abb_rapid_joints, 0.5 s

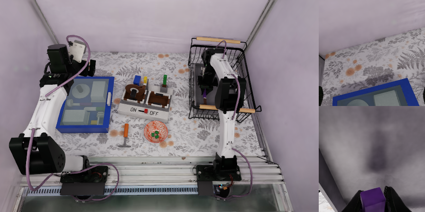R joints 4 138 125 -88 -1 9, 417 -281 71, -22 1 -98, -11 -99 2, 16. L joints 3 78 71 -22 6 16, 427 306 307, 88 -7 -47, -18 -97 -19, 94. Camera -165 8 937, 50 -4 -87, -2 -100 4
T_ROB_R: MoveAbsJ [3.5,138.4,124.5,-87.9,-1.0,9.0], vmax, fine, tool0;
T_ROB_R: g_MoveTo 16.4;
T_ROB_L: MoveAbsJ [2.9,78.3,71.5,-21.5,6.4,16.1], vmax, fine, tool0;
T_ROB_L: g_MoveTo 93.6;

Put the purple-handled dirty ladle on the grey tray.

T_ROB_R: MoveAbsJ [3.5,139.5,125.8,-88.2,-1.6,8.4], vmax, fine, tool0;
T_ROB_R: g_MoveTo 1.5;
